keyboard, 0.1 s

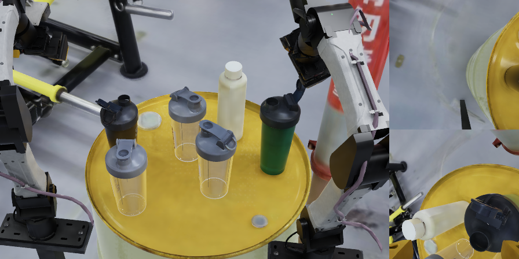R 232 702 950, 5 80 60, 42 53 -74, 61. L -358 733 1026, 6 88 47, 99 0 -12, 94. Camera 1043, 0 69 73, 100 0 0

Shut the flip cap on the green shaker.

R> f9 w3 k3 l1 x1
